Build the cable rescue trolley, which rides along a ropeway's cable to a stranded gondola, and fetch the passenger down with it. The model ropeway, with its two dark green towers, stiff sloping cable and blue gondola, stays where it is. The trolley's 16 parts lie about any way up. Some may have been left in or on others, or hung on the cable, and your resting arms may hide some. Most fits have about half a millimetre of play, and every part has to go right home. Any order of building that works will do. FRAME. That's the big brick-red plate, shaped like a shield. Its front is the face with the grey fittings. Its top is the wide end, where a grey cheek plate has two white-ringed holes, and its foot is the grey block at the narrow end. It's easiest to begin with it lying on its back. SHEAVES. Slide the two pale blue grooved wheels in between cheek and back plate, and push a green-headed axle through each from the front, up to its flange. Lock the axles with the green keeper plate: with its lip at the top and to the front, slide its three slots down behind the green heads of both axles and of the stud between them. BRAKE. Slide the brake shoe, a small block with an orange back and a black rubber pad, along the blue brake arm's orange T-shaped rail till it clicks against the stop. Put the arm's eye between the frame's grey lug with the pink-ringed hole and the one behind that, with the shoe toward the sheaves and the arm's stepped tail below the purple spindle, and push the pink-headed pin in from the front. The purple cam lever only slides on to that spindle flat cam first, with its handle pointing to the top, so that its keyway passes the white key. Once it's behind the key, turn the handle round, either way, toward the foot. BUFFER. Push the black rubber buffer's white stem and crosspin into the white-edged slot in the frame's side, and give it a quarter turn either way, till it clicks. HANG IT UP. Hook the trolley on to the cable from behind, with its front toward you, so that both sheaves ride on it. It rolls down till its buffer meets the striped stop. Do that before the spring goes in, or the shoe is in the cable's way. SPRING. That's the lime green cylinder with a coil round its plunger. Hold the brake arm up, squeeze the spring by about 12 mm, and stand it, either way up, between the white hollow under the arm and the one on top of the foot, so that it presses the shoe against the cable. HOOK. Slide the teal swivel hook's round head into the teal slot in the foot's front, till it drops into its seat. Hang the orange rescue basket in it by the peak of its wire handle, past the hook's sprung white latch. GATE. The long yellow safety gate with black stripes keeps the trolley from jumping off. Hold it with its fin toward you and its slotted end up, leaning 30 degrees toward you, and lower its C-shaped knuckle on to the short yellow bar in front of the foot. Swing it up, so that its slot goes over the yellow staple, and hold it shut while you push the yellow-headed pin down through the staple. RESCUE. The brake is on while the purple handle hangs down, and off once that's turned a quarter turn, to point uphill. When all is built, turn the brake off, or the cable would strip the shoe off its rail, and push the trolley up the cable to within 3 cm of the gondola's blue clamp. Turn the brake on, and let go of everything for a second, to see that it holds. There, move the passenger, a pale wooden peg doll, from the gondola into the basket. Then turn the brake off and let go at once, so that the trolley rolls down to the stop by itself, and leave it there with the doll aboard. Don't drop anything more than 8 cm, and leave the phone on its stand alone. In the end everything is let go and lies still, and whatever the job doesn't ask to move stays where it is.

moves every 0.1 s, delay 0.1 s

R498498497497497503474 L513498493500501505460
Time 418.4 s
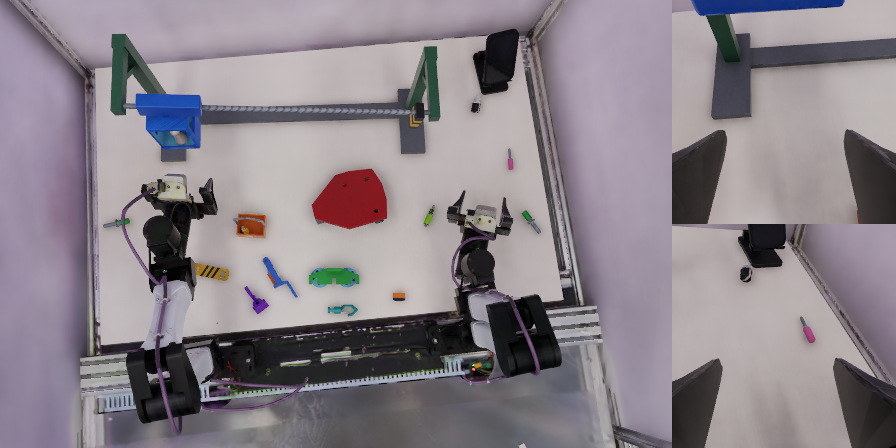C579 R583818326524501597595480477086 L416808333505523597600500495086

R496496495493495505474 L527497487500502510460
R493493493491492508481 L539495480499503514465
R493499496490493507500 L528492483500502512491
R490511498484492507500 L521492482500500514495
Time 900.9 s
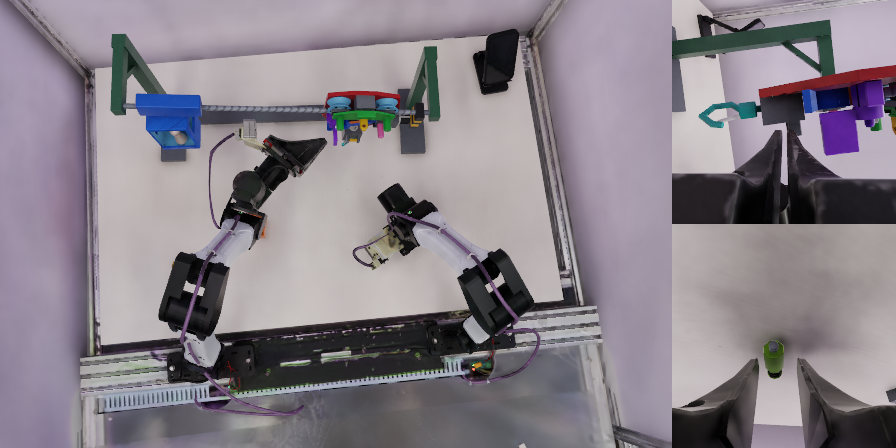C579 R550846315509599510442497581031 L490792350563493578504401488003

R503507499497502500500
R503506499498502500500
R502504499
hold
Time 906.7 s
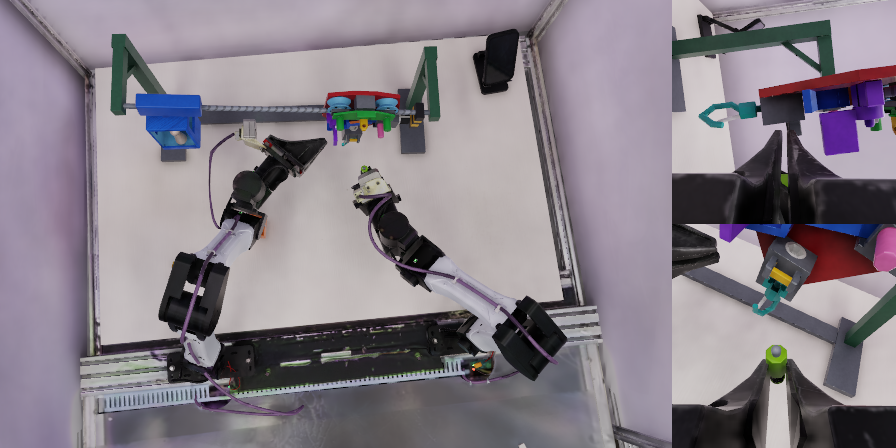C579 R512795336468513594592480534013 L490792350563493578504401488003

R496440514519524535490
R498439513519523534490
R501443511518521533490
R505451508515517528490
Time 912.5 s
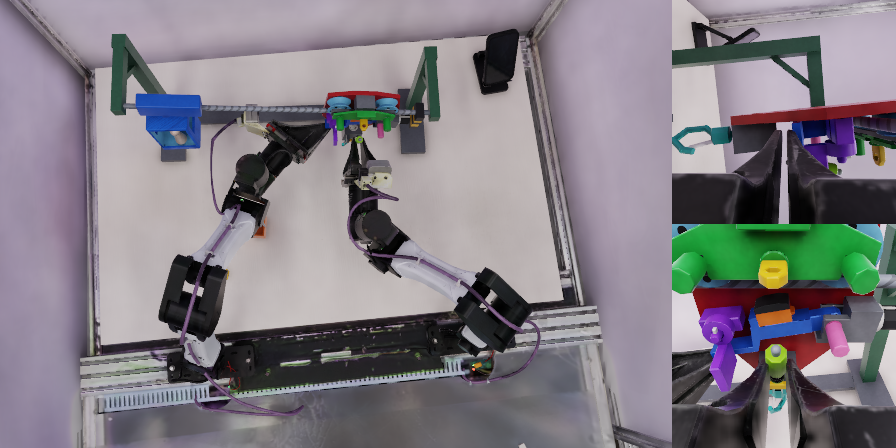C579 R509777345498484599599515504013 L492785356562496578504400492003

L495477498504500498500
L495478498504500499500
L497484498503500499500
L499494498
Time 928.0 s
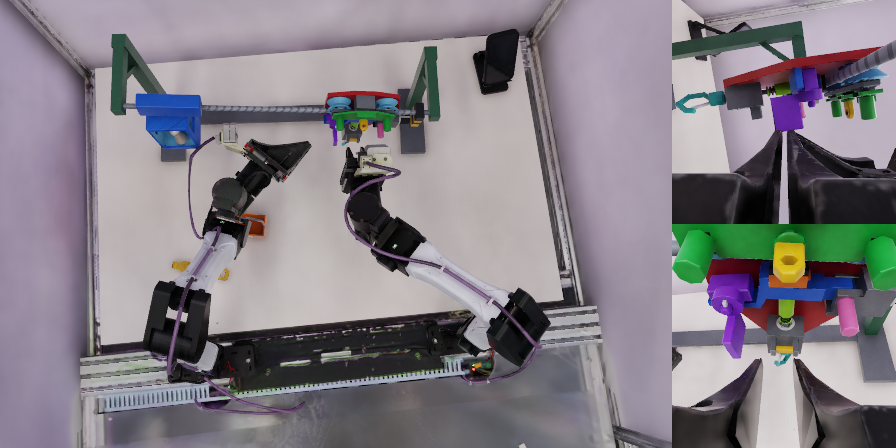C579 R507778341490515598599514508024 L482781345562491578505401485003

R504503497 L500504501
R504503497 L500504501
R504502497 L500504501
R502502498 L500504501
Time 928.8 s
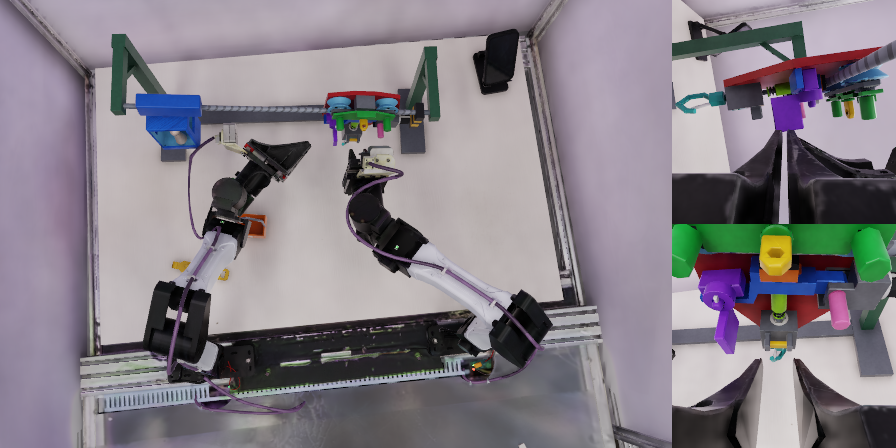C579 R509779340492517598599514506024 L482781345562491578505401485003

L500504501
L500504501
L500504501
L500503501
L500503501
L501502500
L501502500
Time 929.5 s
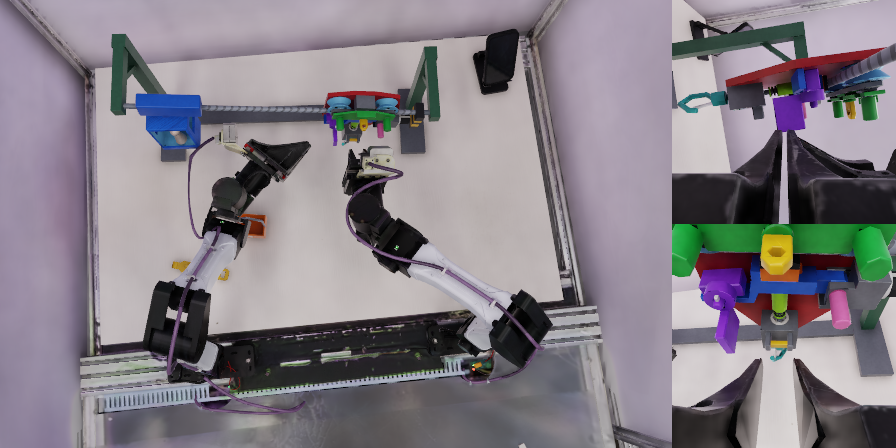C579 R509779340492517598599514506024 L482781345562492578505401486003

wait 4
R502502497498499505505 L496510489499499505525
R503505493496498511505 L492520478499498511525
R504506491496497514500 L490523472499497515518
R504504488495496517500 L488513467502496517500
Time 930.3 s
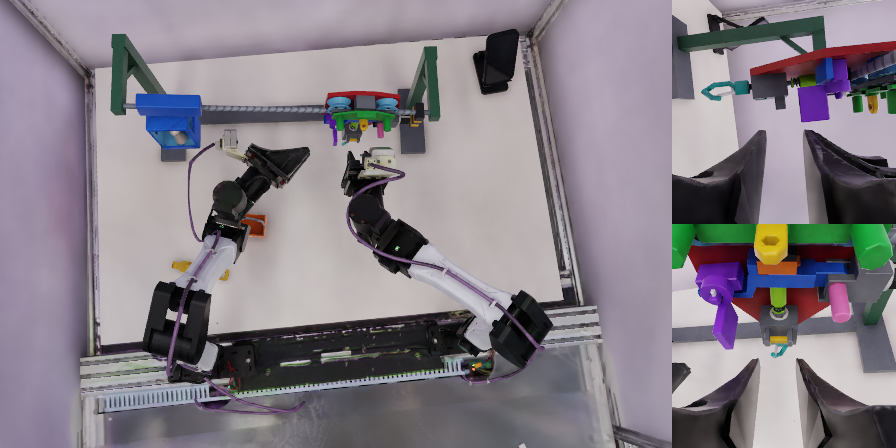C579 R509781339490519598598519506029 L481791340562503578513401493027

R503502488495495519500 L487505466506496518500
R502502489495495519500 L487507468505496518500
R503504489495495519500 L486515469504495519500
R502505489494495519500 L486520469502495520500
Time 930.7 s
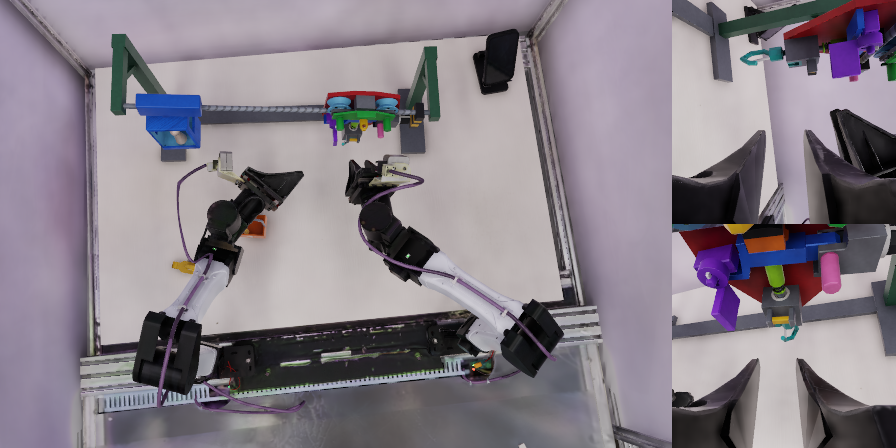C579 R510782335485520597594533508029 L477794331559509580527404491027

R501505489495495518500 L487521470502495519500
R500503489495495520500 L488521469502496520500
R501504489495495520500 L487521469502495520500
R500501490495495520500 L487521470501495519500
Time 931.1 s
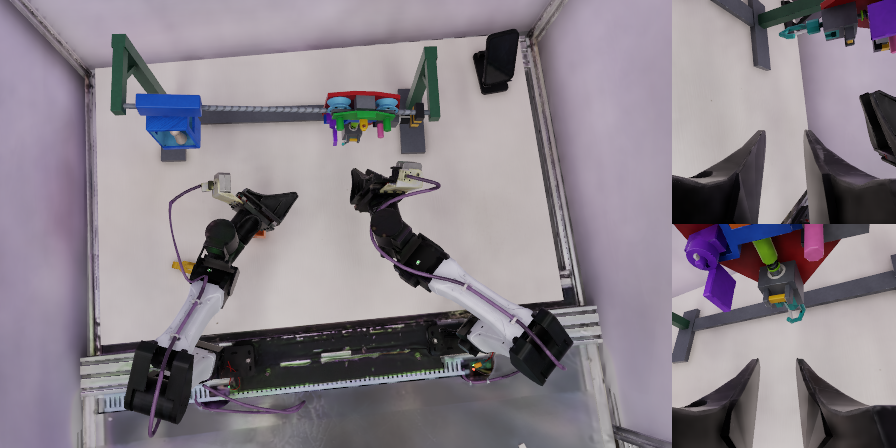C579 R511786331478523595587548508029 L473802320554520582545411492027

R500499490496495521500 L485523469501495520500
R499497489496495523500 L483524469501494522500
R499498490496495521500 L484524473500495520500
R499498489496495523500 L482525475500494522500
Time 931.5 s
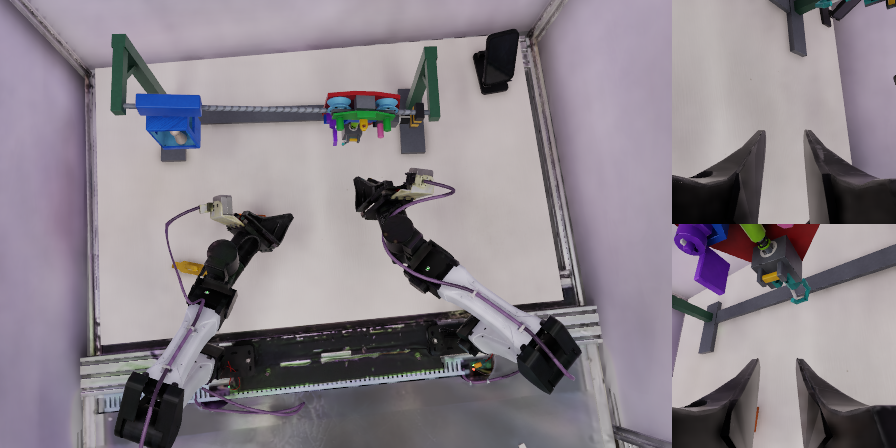C579 R513788327472524593578563507029 L469808309547529583561421493027

R499498488496494525500 L478526478499493525500
R499500485495494527500 L474526483499492528500
R499499484495493529500 L471522489499492529500
R498496484495493530500 L467520495499491530500
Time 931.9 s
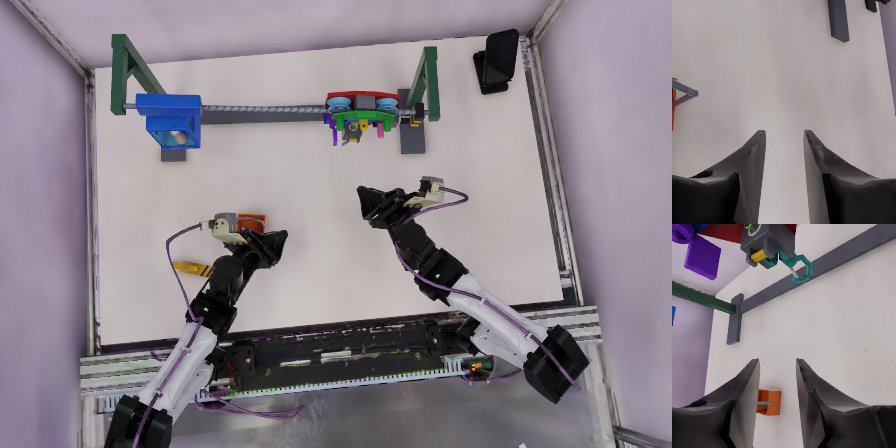C579 R514791323466523591566575505029 L465814304538537585575434495027

R498496483495493531500 L467520497498492531500
R498495483495493531500 L468515498499492531500
R498495483495492531500 L469509500500493530500
R498494484495492529500 L471504502502493528500
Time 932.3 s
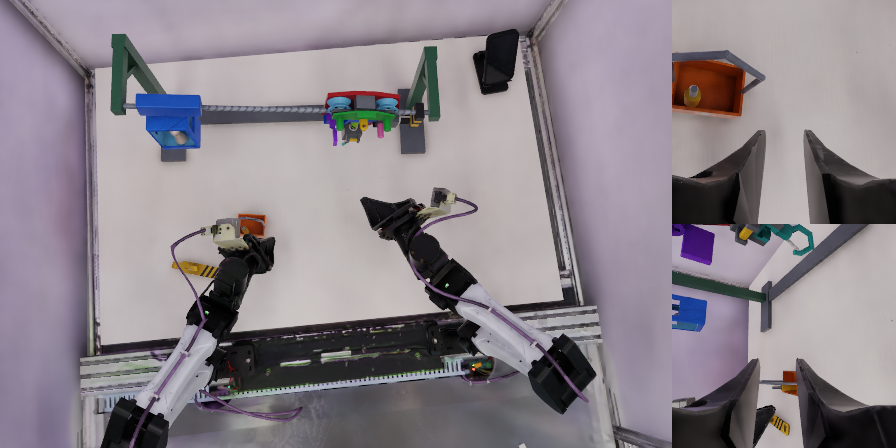C579 R515795317456520588542591501029 L456823301519550585592460503027

R498492486496493527500 L474500504502493525500
R497489488498494523500 L478497505503494522500
R496487492499495518500 L484494505503495515500
R497486496501496512500 L487491506503496512500
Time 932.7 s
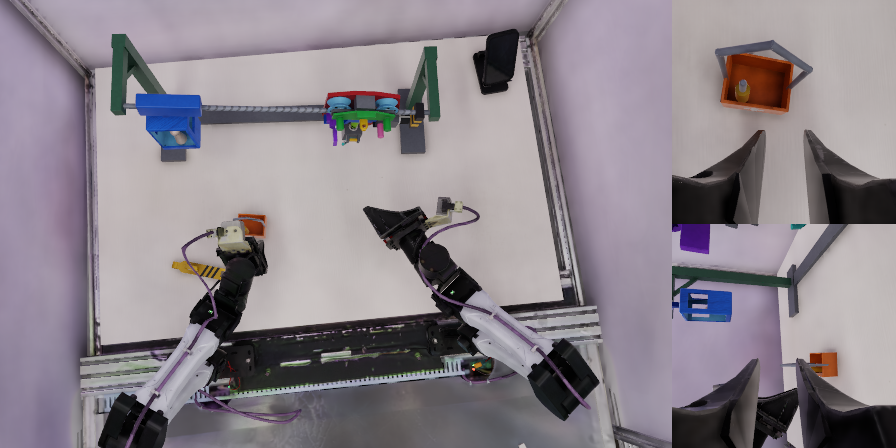C579 R516797313450516585524597497029 L450827301505553584598481506027

R497486499502497508500 L489491505503496511500
R498488500502498506500 L489492505503496511500
R499491500502498504500 L490492505503496511500
R499493500501498504500 L489492505503496511500
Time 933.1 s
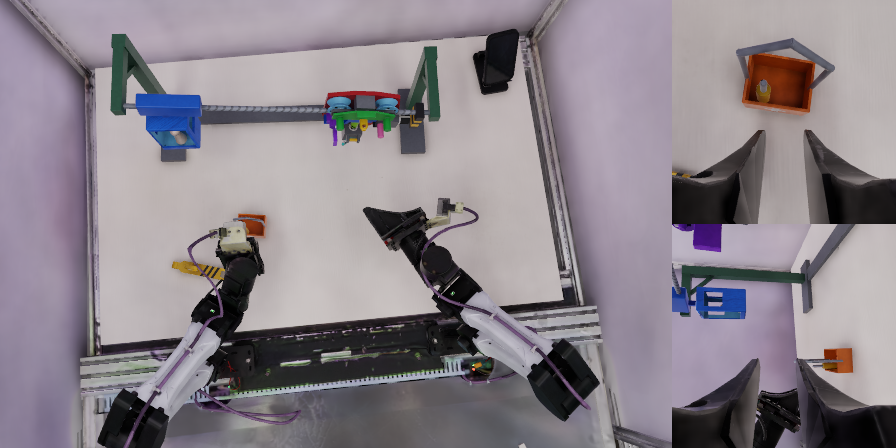C579 R515795313448512585519598497029 L447828301498554584599491508027

R499495500501498503500 L491492505503496509500
R499497499 L494490505503497507500
L496489505504497504500
L498489505504498502500
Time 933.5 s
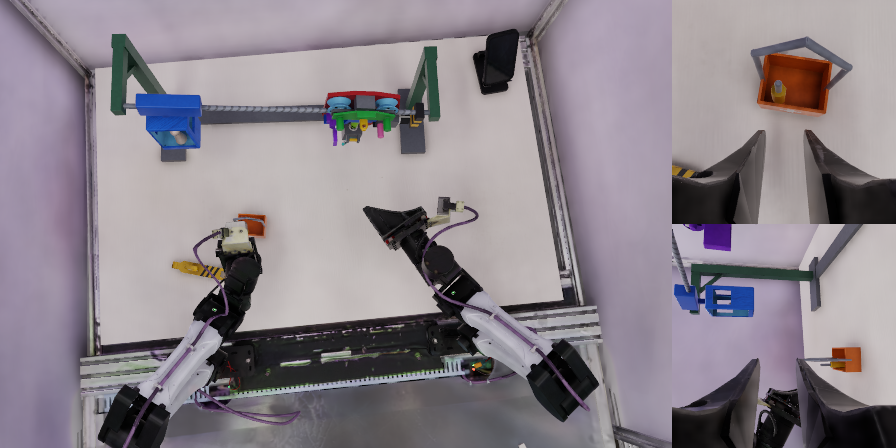C579 R515794313447510584517599498029 L445828301494554584600497509027

L499489505504498501500
L500489505503498501500
L500489504503499501500
L501490504503499500500
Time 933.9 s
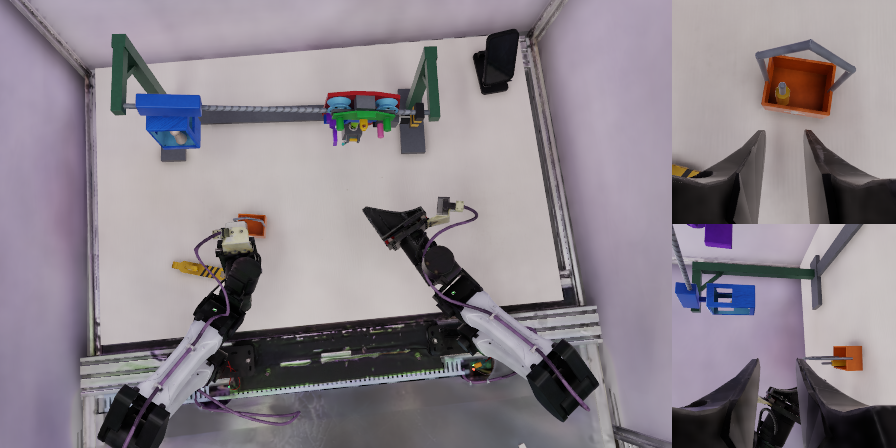C579 R515793313446510584516599499029 L444827301492553585599499510027

L500495502
L500498500
hold
hold
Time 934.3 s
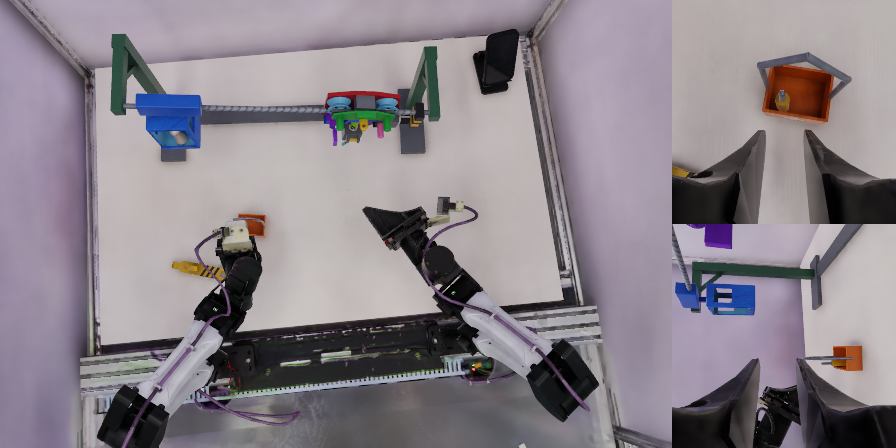C579 R515793313446510584516599499029 L444826302491551585599499511027

L498504508500500500492
L496509514501499500492
L496512519501499500494
L497511518
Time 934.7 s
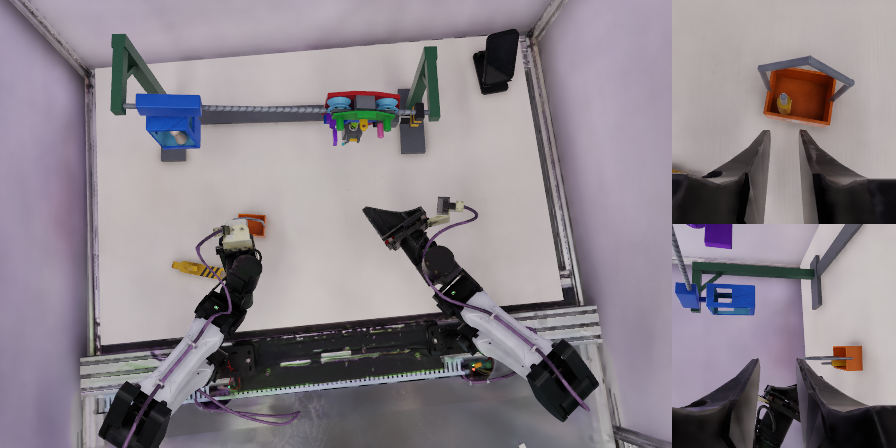C579 R515793313446510584516599499029 L443828304489552585599501512020

L500508516
L502506514502502498500
L502508512502502498500
L501509510
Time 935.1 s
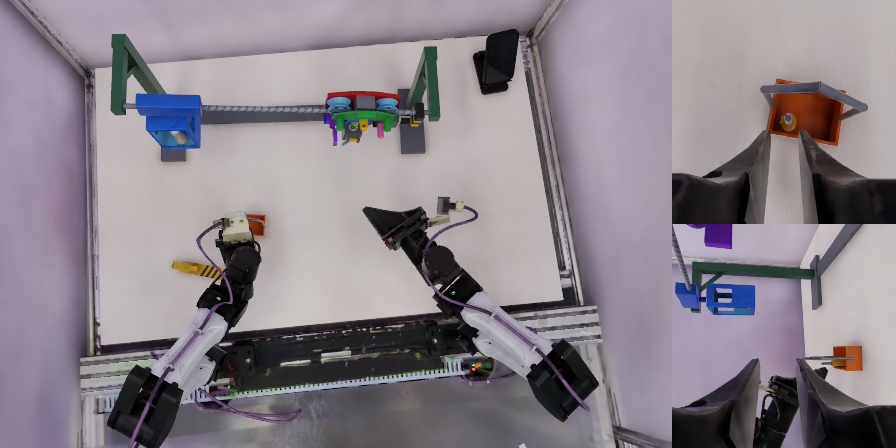C579 R515793313446510584516599499029 L443830307488551585599501513020

L501507509
L501508508
L501510508
L500509505
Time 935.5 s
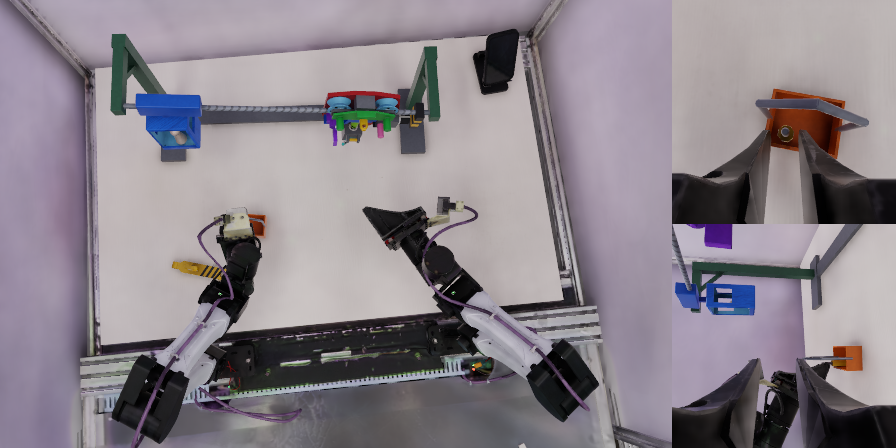C579 R515793313446510584516599499029 L443831310489550586599501513020

L500507503
L500504502
L500505501
L500506500
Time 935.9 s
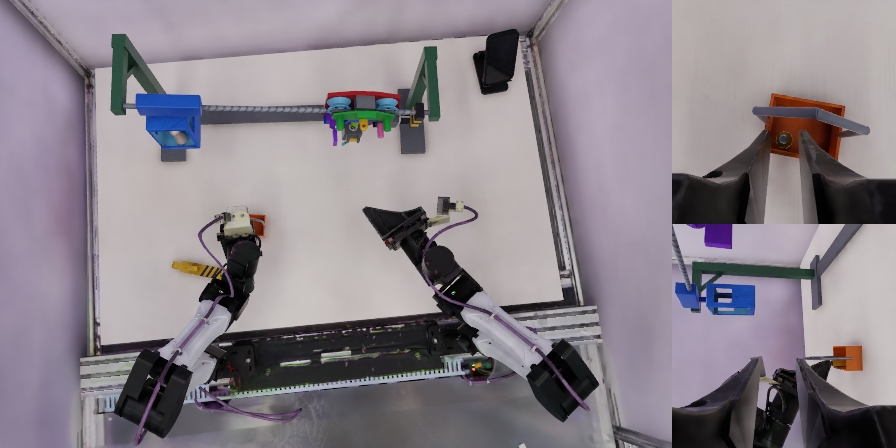C579 R515793313446510584516599499029 L443831311489550586599501512020

L500506499
L500507498
L499507497
L499506497
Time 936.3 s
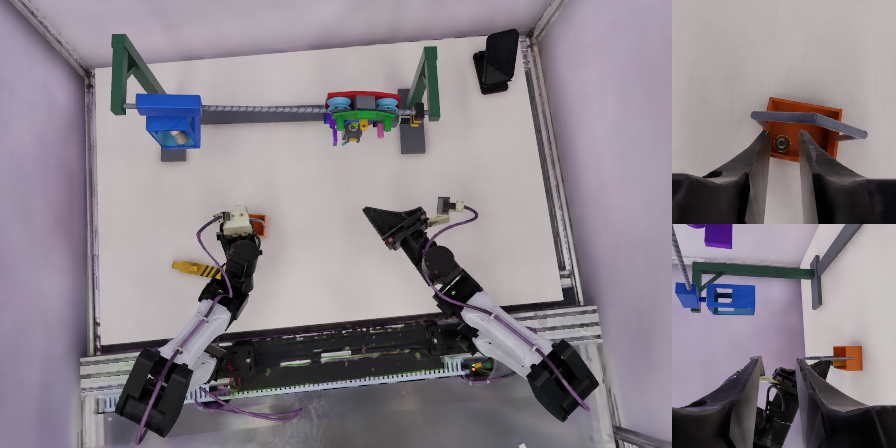C579 R515793313446510584516599499029 L443832311490549586599499511020

L499503498
hold
hold
hold
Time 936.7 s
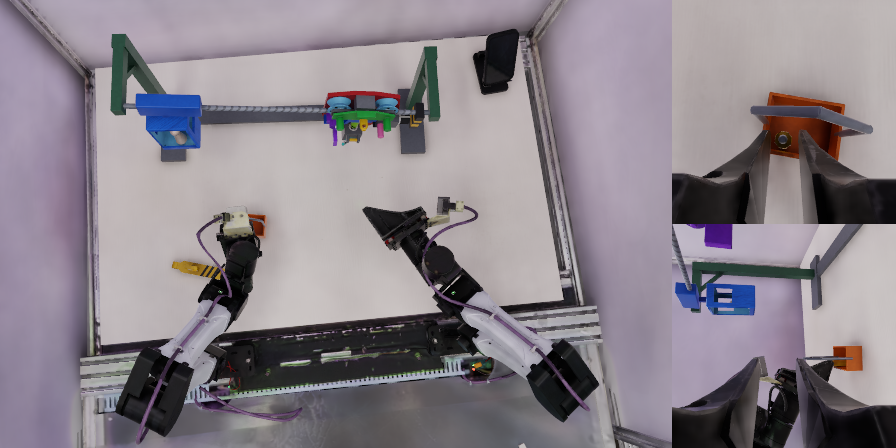C579 R515793313446510584516599499029 L443833311491550586599499511020

L499500500500500500480
L499500500500500500480
L500500500500500500488
L499502498498500501495
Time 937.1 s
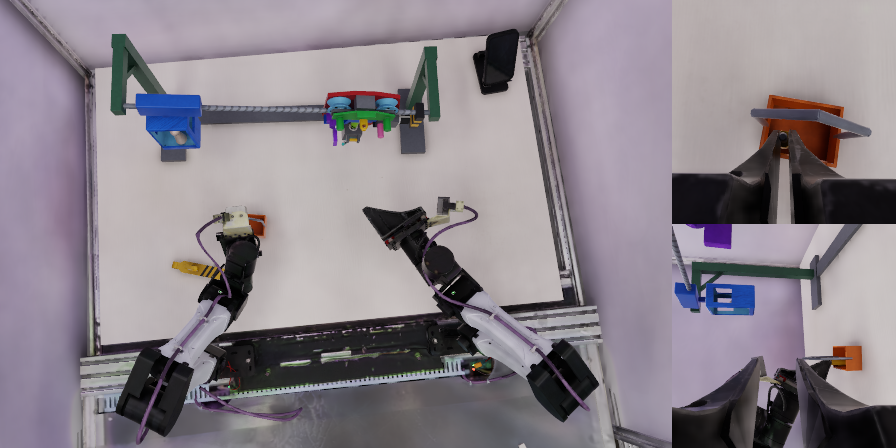C579 R515794313446510584516599498029 L443832311491549586599499511005

L500502498499500501495
L500502499499500501495
L500502499
L500501499
L500501499
L499502499
L499501499
L499502499
L499501499
L498501499
L498501499
L498501499
L499501499
hold
hold
L499501499
L499501499
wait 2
